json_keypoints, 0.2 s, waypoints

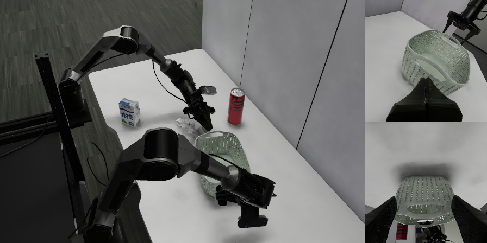R 373 -316 95, 11 57 -81, -98 20 0, 79. L 420 -24 90, 8 -94 -32, -86 -23 45, 0. Camera 20 -824 912, 26 70 -67, 93 -36 0
{"right": {"points": [359.3, -384.6, 192.0, 421.4, -325.5, 94.5, 324.5, -306.1, 94.7]}, "left": {"points": [410.4, 89.6, 128.8, 411.3, -25.9, 94.7, 428.5, -21.3, 85.7]}}

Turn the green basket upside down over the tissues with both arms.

{"right": {"points": [361.3, -358.1, 178.3, 423.0, -293.5, 84.0, 325.7, -274.8, 85.2]}, "left": {"points": [404.2, 59.1, 125.9, 405.3, -55.8, 89.7, 422.5, -51.0, 80.7]}}
